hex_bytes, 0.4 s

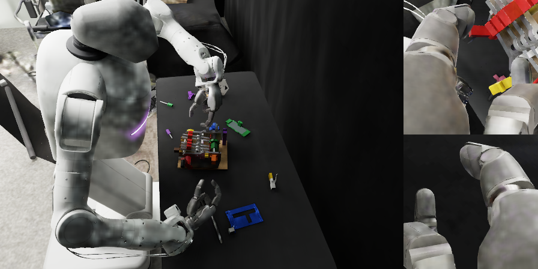R 19 871 590, 8 -60 80, -78 -54 -32, 36, tips -49 -72 198, -45 -117 199, -24 -78 97, -5 -82 91, 16 -87 80. L -19 867 908, -63 72 -28, 77 55 -33, 48, tips -50 67 199, -48 124 199, -25 77 99, -5 79 94, 14 83 85. Camera 1058, 0 73 69, 100 0 0

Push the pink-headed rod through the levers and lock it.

7E783D81B71C49792B94080080080080080080080080080080080080080080080080080080080080080079D800800800800800800800800800800800800800800800
